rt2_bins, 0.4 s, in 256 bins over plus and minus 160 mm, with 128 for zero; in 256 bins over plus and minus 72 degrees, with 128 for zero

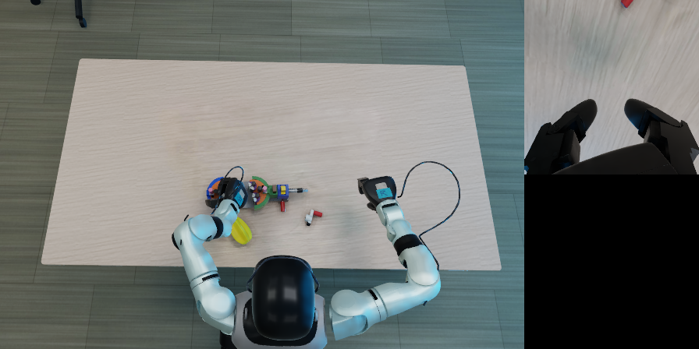R 323 -262 149, 1 1 -100, 90 44 2, 30, tips -11 63 126, -11 100 124, -47 42 56. L 339 186 56, 21 65 -73, 63 -66 -41, 89, tips 18 26 125, 20 132 131, 46 40 54. Camera 59 57 1200, 30 0 -95, 3 -100 1

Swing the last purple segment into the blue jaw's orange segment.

0 128 128 128 128 128 128 160 128 128 128 128 128 128 128 128 128 120 126 128 128 128 128 0 128 128 128 128 128 128 128 128 128
